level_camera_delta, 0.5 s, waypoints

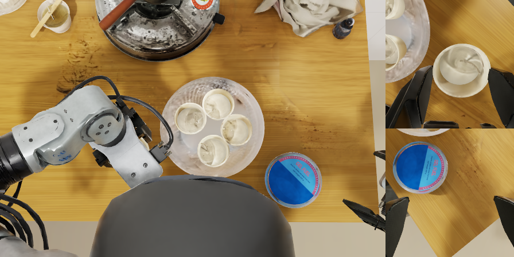R 259 647 32, -54 74 39, 59 0 81, 82. L -98 679 79, 15 97 -17, -79 1 -62, 53. Camera 774, 0 99 17, 100 0 0

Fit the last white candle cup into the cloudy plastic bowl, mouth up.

R500500500500500500501 L578501513501509503495
